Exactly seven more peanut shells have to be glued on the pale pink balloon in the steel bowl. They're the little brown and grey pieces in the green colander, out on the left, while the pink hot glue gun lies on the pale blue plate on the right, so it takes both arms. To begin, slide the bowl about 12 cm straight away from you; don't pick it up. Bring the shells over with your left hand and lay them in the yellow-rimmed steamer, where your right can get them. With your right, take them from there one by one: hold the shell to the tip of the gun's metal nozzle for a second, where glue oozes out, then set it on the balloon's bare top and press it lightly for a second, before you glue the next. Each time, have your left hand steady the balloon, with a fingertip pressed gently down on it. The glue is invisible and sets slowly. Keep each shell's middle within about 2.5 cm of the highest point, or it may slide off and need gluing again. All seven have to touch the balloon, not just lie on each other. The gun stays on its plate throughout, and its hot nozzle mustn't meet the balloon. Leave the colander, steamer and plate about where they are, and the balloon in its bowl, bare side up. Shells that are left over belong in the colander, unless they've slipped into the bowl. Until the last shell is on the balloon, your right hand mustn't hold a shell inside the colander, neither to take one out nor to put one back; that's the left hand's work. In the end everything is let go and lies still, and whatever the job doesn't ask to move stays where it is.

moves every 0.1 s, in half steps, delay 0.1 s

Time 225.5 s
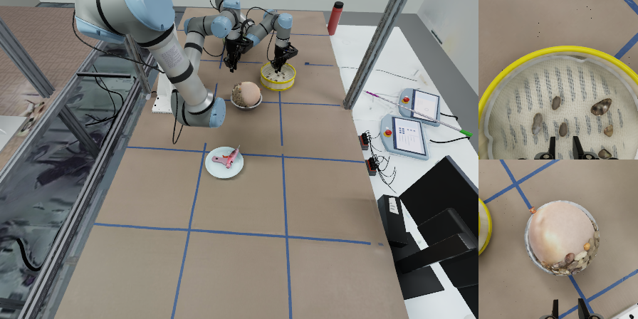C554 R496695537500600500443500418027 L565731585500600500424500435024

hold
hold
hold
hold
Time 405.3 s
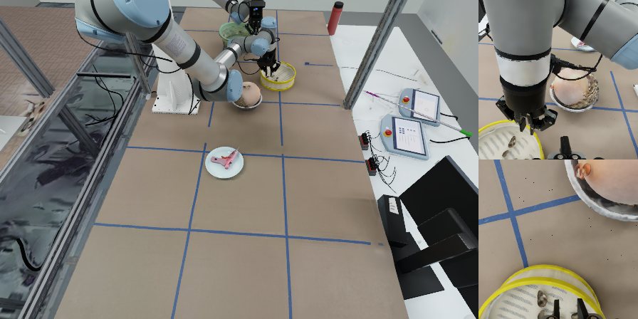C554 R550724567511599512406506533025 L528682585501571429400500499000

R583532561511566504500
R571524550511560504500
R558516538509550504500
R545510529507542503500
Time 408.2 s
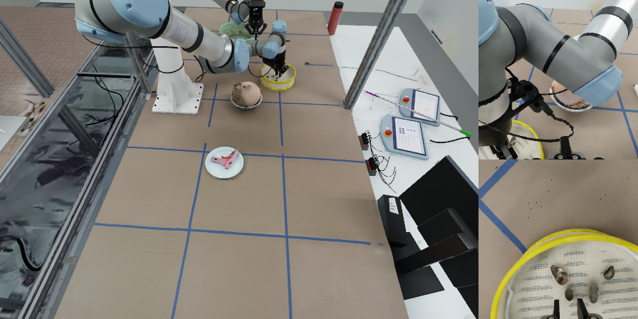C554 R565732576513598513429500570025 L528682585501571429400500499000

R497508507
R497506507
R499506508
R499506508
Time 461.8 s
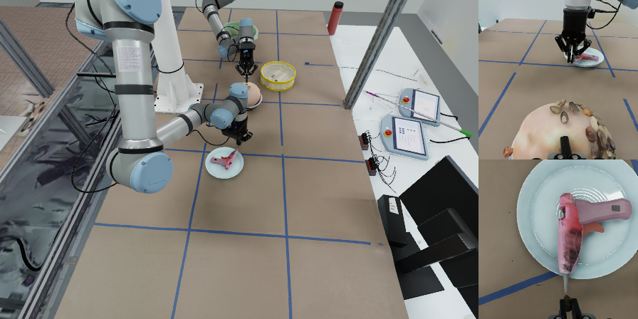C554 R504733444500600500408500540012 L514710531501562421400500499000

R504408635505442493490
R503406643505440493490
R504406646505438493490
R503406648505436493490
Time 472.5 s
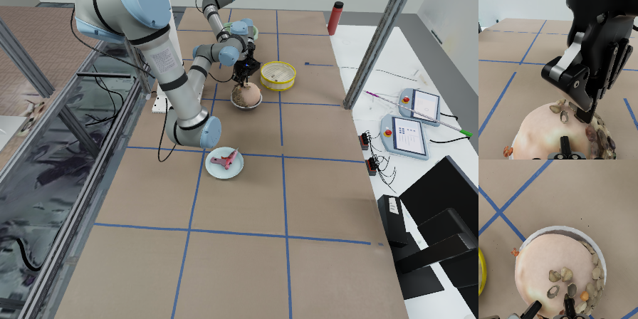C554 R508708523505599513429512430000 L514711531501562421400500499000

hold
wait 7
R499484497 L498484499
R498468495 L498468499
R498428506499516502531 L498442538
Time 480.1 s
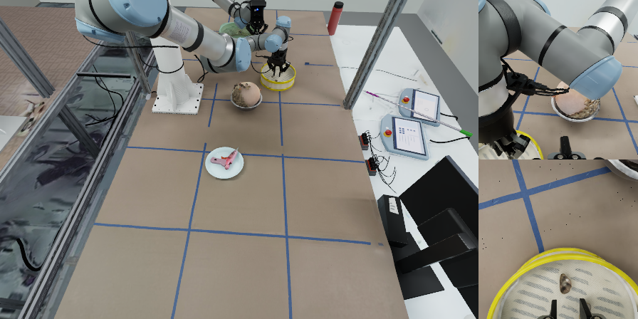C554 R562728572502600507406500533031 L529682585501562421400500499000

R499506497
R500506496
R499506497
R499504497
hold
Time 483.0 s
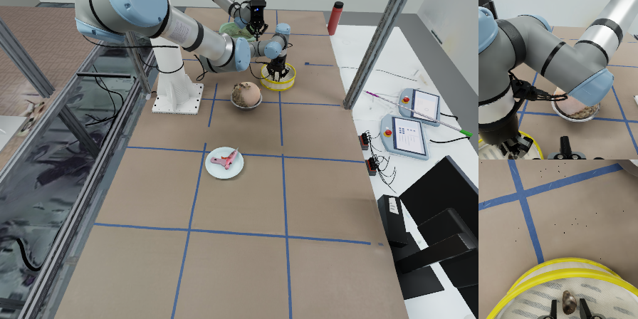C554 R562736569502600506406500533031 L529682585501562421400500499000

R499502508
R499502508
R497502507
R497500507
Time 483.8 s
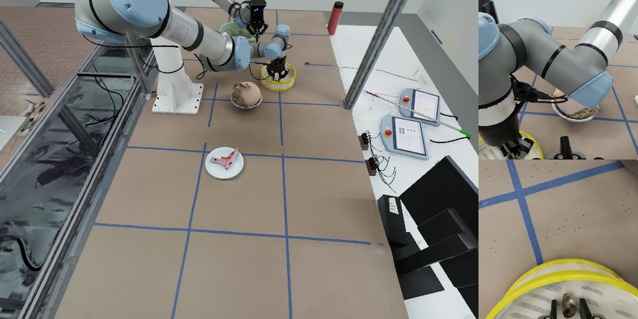C554 R562737569502600506406500533031 L529682585501562421400500499000

R500498506
R498498506
R498498506
R498498506
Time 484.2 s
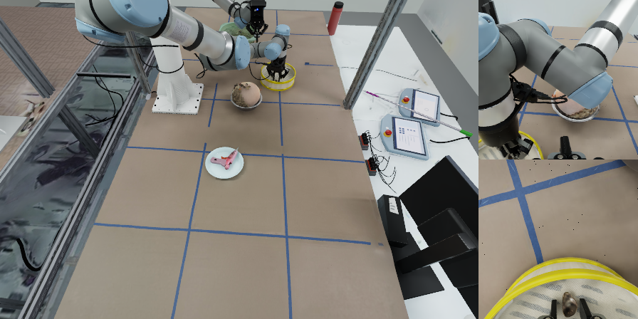C554 R562737570502600506406500533031 L529682585501562421400500499000

R498498506
R498498506
R498498506
R498498506
R498498506
R498498506
R499498504
R499498504
R499498504500500500469
R499498504500500500469
R499498504500500500469
R499498504
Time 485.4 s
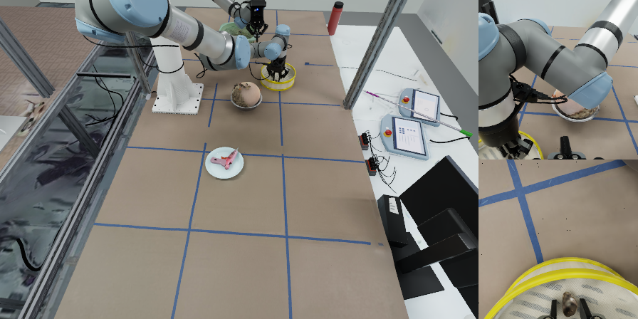C554 R562737570502600506406500533016 L529682585501562421400500499000

R497492503500500500484
R497494503500500500485
R497496503500500500485
R497496503
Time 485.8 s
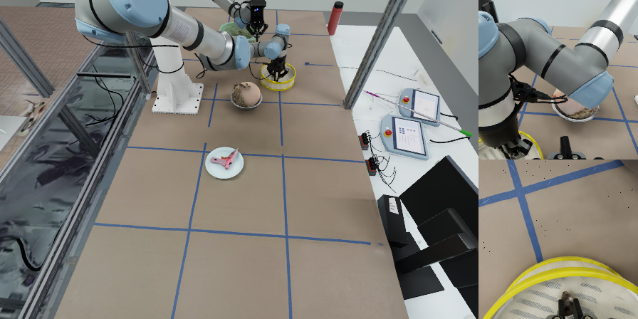C554 R562737570502600506406500533015 L529682585501562421400500499000

hold
hold
hold
hold
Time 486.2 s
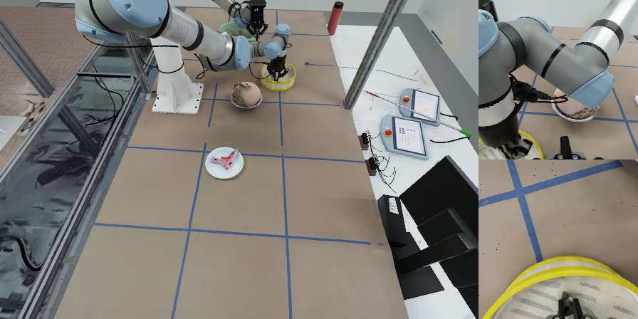C554 R562736570502600506406500533015 L529682585501562421400500499000

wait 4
R501472498
R501444498
R491410479
R487382458499504502490
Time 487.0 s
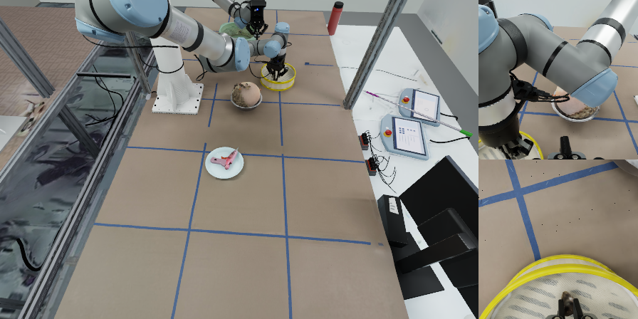C554 R561734571502600506406500533015 L529682585501562421400500499000

R476376426497508501490
R462378401495510502490
R454384383495512502490
R448390371495512502490
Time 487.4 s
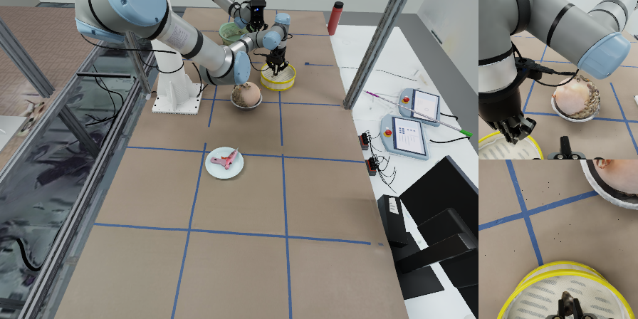C554 R558720564502600505406500535015 L529682585501562421400500499000

R446394366495512502490
R445396364493512501490
R443396363493512501490
R445396364493514501490
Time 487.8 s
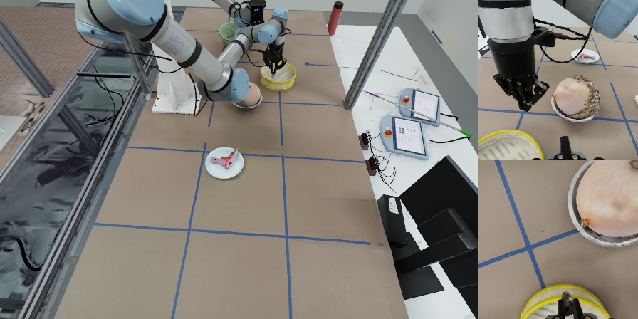C554 R551706547501600502408500540015 L529682585501562421400500499000

R457420397495510502490
R473446429497508501490
R485468457
R494484478
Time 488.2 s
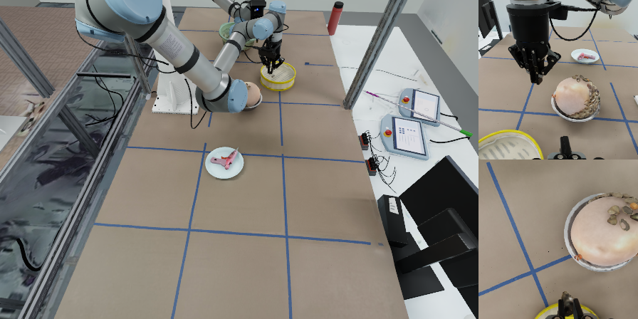C554 R545697535500600500410500544015 L529682585501562421400500499000

R500490489
R502494494
R503496497
R503498499
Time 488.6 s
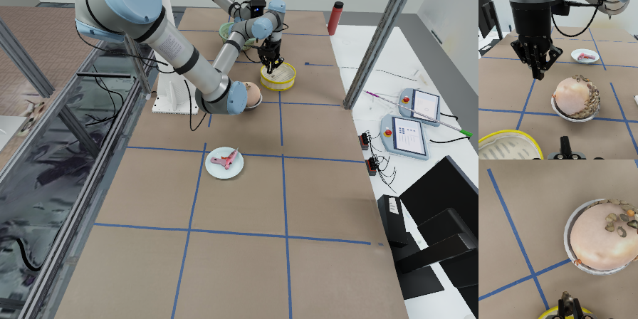C554 R545696534500600500410500544015 L529682585501562421400500499000

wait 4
R499510493
R494532467
R484562427
R470596380
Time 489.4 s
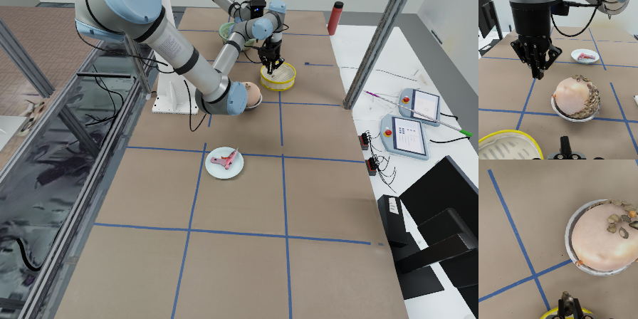C554 R545698532500600500411500545015 L529682585501562421400500499000

R453624332
R434644288
R441614325
R424614302
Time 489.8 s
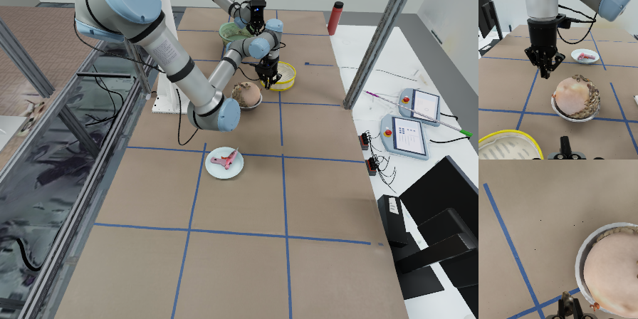C554 R541711514500600500411500545015 L529682585501562421400500499000

R407606280
R422582322
R404576300
R391562288
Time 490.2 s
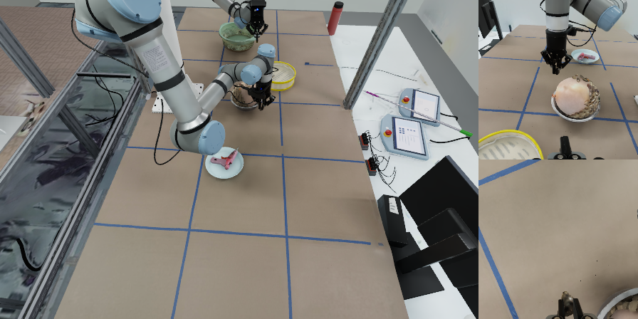C554 R532724490500600500411500545015 L529682585501562421400500499000

R375552273
R397534321
R396520329
R401508348
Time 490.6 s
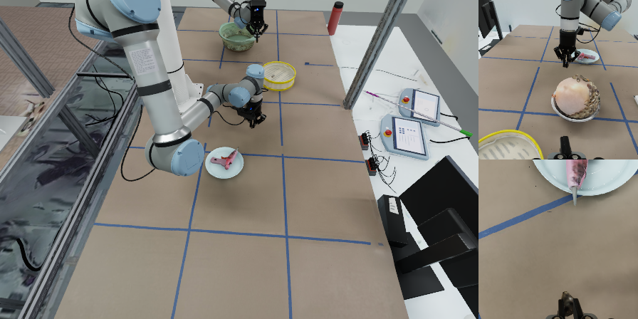C554 R518731463500600500411500545015 L529682585501562421400500499000

R408500364
R424496394
R448496430
R469496460
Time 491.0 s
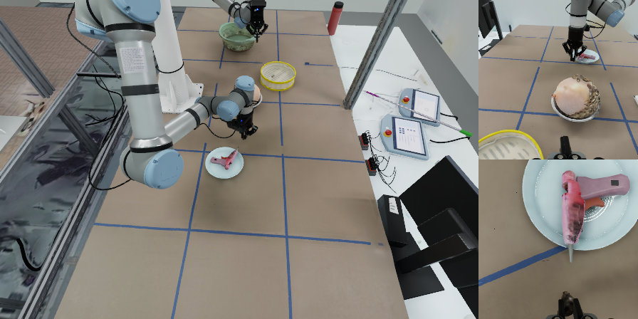C554 R509731448500600500411500545015 L529682585501562421400500499000

R482498480
R490500492
R494500498
hold
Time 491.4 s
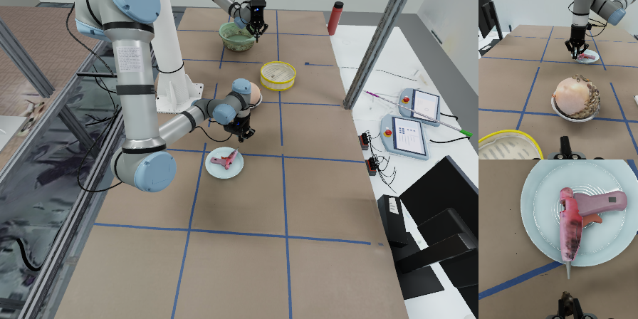C554 R506731444500600500411500545015 L529682585501562421400500499000

hold
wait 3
L499506487500498500500
L495522448496494499500
L486546395494490500500
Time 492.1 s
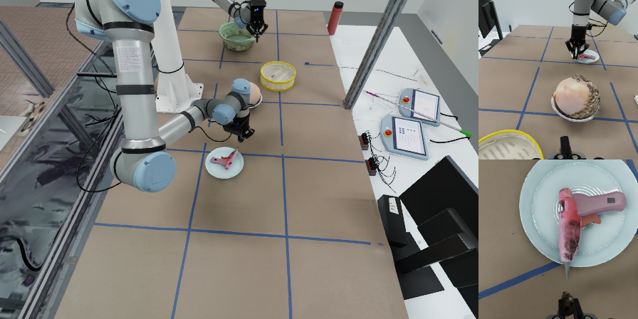C554 R506731445500600500410500544015 L529682585501562421400500499000

L467570334490484498500
L446590285487480499500
L452576319490484498500
L429580301487480499500
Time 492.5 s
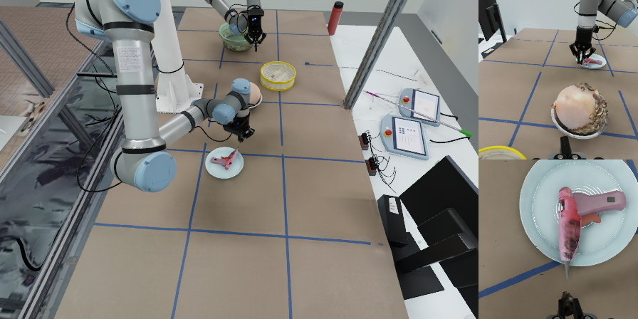C554 R506731445500600500410500544015 L526690564507558419400501492000

L409580298487478499500
L391578295487476499500
L386570310489478500500
L400554352491482501500
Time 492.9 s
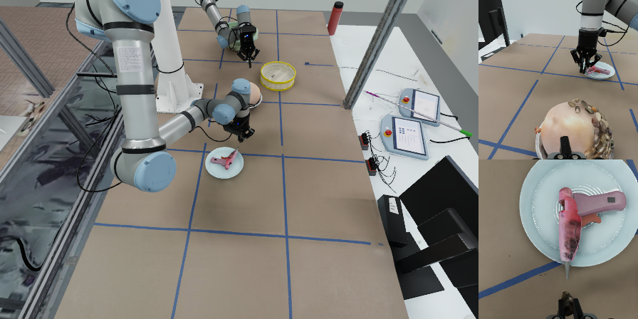C554 R506731445500600500410500544015 L516699541515554417401501483000

L428536400495488502500
L454522443497492501500
L475512471
L486508486
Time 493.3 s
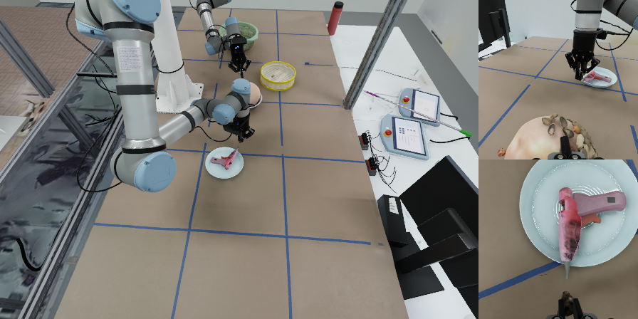C554 R506731445500600500410500545015 L508703530518552416402500479000

L492504493
L495504496
L497502497
hold
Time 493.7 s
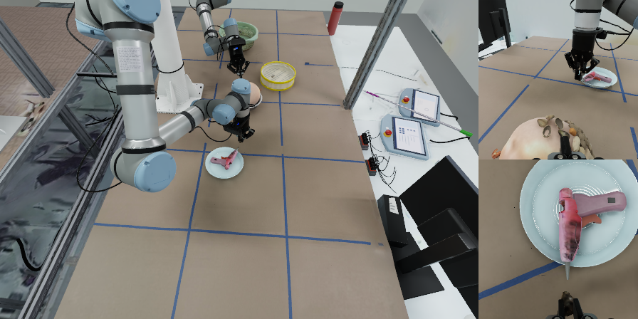C554 R506731445500600500410500545015 L507704528519552417403500478000

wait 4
R497504497 L501504503
R496508494 L501508503
R495512491 L502510501
R494514489 L502512501
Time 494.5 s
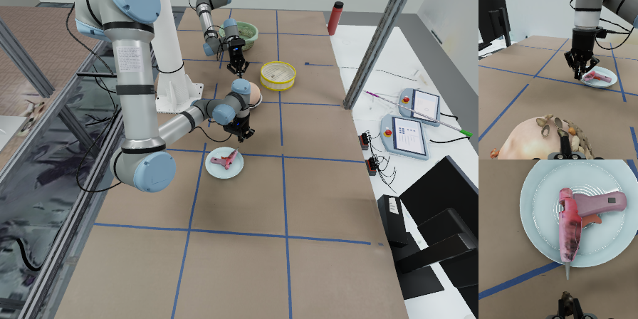C554 R506731444500600500410500545015 L506704528519552417402500478000

R493514491 L500510500
R493514491 L500510500
R494514493 L498508499
R494514493 L498508499
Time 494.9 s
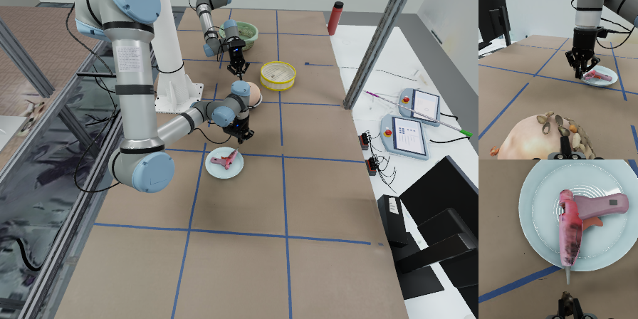C554 R505732443500600501410500545015 L507706528519552417402500478000

R494512493 L500508500
R494512493 L500508500
R494512493 L500506500
R494510493 L500506500
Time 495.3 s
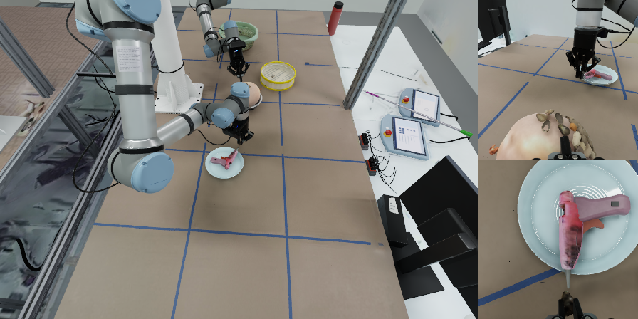C554 R505734442500600501410500545015 L507707529519552417403500478000

R496510494 L498504499
R497510497 L498504499
R497510497 L499506497
R497510497 L501506498
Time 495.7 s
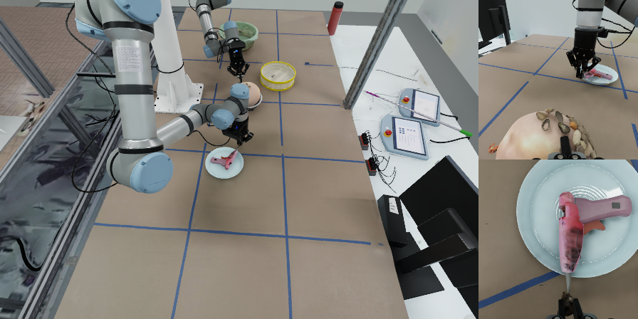C554 R505734442500600501410500545015 L507707529519552417403500478000

R497510497 L501508498
R496508499 L500506500
R496510499 L500506500
R498510499 L500506500
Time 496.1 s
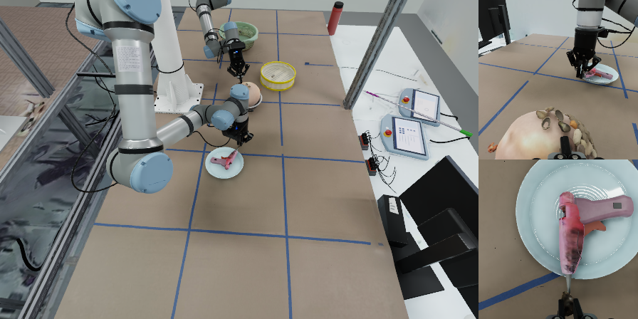C554 R505735442500600501410500545015 L507708528519552417403500478000

R498510499 L498506499
R498510499 L498506499
R498508499 L498506499
R498506499 L500504500
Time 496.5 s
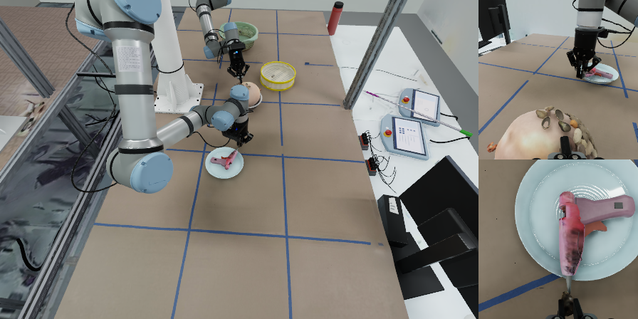C554 R504736441500600500411500545015 L507709528519552417402500478000

R497506501
R497504501
hold
hold
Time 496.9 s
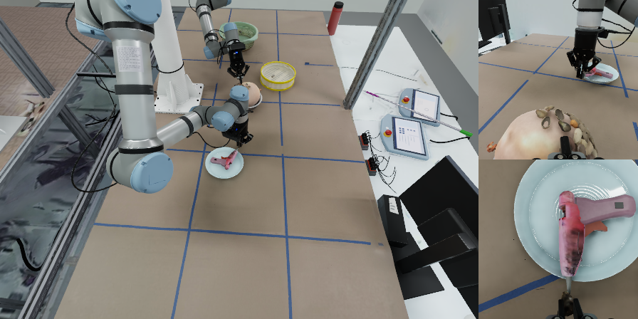C554 R504737442500600500410500545015 L507709528519552417402500478000

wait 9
R504476517
R508454533
R513432570500498500490
R520416601502496501490
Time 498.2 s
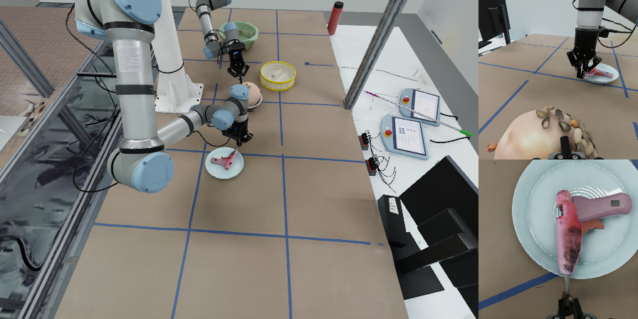C554 R504735443500600500410500545015 L507709528519552417402500478000

R523408626
R526402640
R527400649502496501490
R525400652502494501490
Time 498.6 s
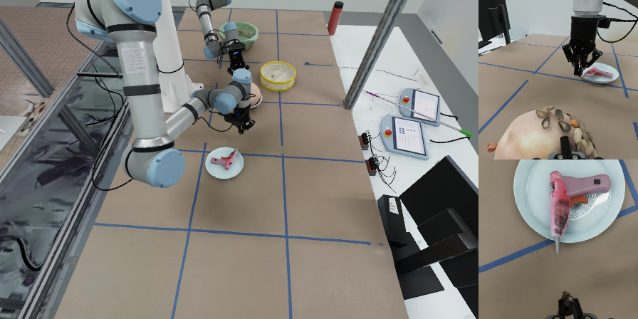C554 R507725457500600500410499543015 L507709528519552417402500478000

R518424617
R517424619
R518422621504496500490
R520414633
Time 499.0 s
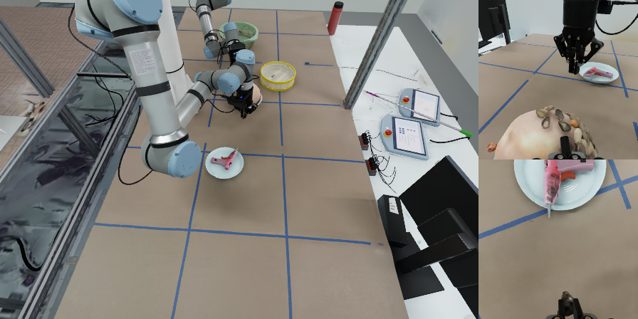C554 R510715472499600501409499542015 L507710528519552417402500478000

R522408644504496500490
R524404650
R523404652502494501490
R524404654502494501490
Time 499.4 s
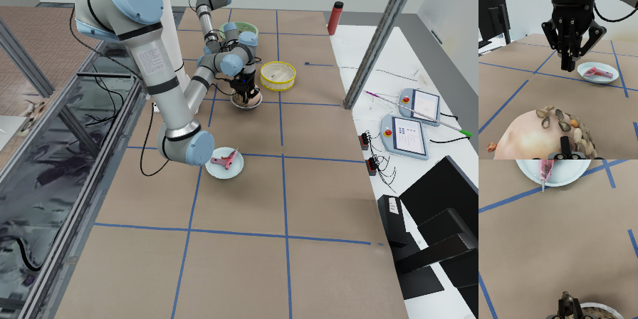C554 R513704489499600502409499541015 L507710528519552417402500478000

R524402654502494501490
R518426617
R518424617
R518424621502496501490
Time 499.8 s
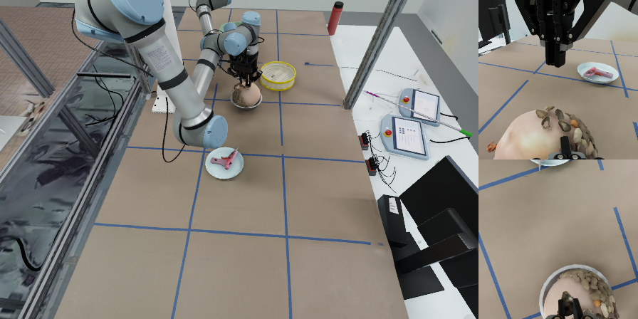C554 R516693506499600503408498539015 L507709528519552417402500478000

R519418630
R520414637504496501490
R515432607
R511452575
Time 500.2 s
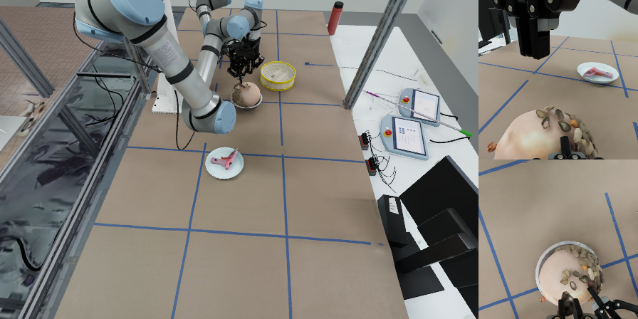C554 R518684521499600504407497537015 L507709528519552417402500478000

R506472543
R502486522
R500494511
R500496506
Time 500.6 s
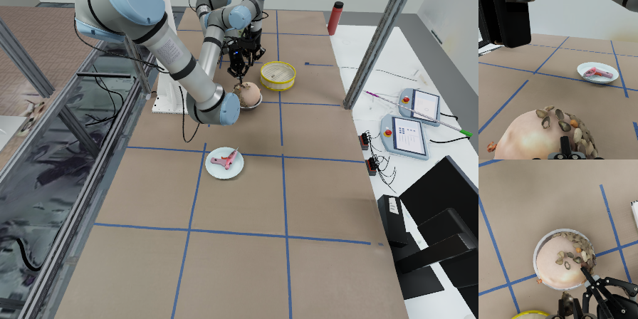C554 R519680527498600504407497537015 L507709528519552417402500478000

hold
hold
hold
hold
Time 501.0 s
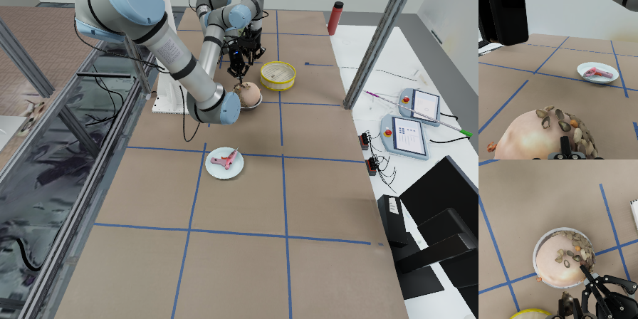C554 R519679528498600505407497537015 L507709528519552417402500478000

hold
R499514497
R499526497
R499538497
R500546496
R500550496
R500546496
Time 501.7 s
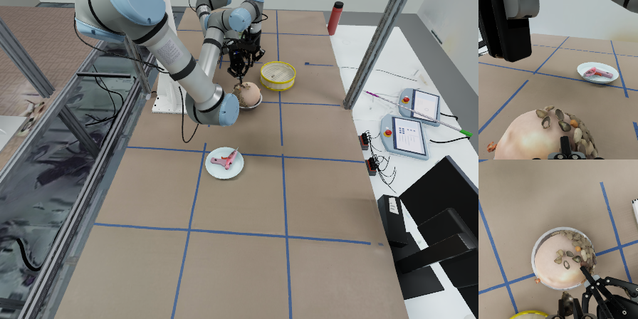C554 R519683528498600505407497536015 L507709528519552417402500478000

R500546496
R500548494
R500550494 L500502500
R500550494498502499490
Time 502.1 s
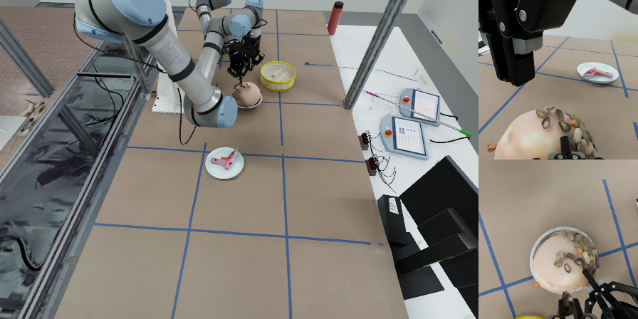C554 R518689528498600505407497536015 L507709528519552417402500478000

R500552496
R500552496
R500544496
R500544496
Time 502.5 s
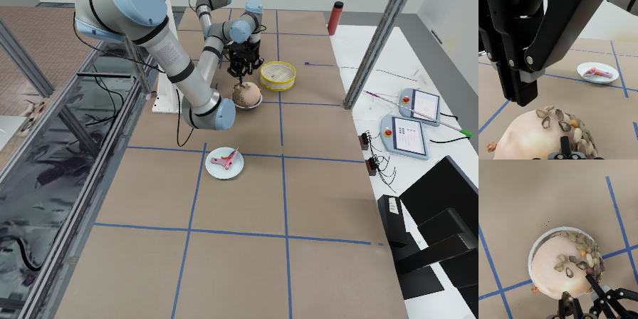C554 R518694528498600504407497537015 L507710528519552417402500478000

R500544496
R500546496500502500490
R500548496
R500548496
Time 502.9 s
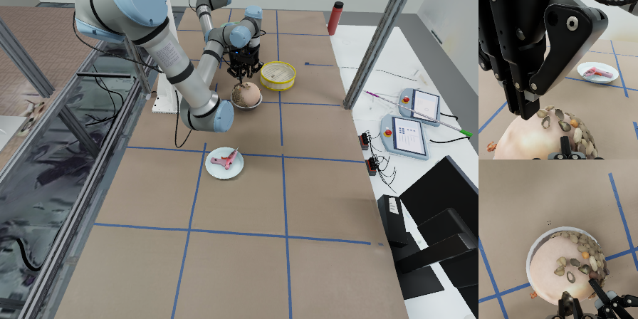C554 R518699528498600504407497537015 L507710528519552417402500478000

R500546496
R500542496
R501532496
R501530496
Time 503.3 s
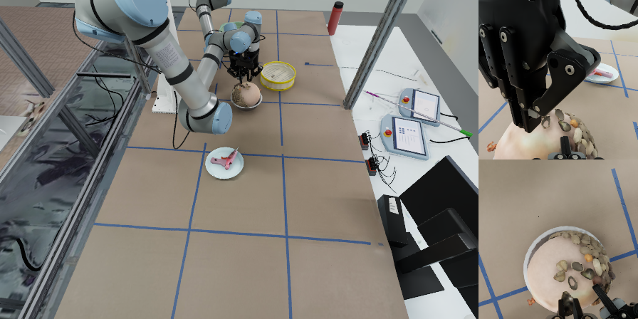C554 R518704528498600505407497537015 L507710528519552417402500478000

R501526496
R501524496
R501522496
R501518496
